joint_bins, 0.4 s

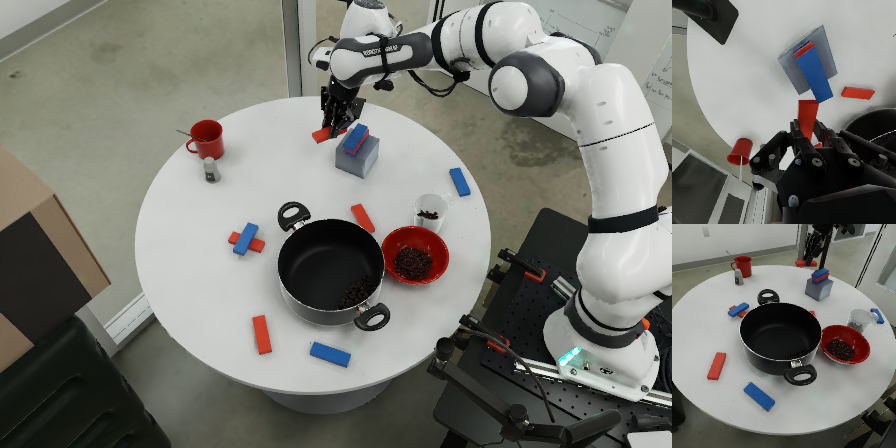R joints -33 54 19 -76 1 130 -84, 726 -195 164, 13 26 -96, -88 47 0, 29. Camera 170 679 1243, 30 -48 -82, -85 -53 1

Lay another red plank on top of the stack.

118 133 134 142 118 102 71 1
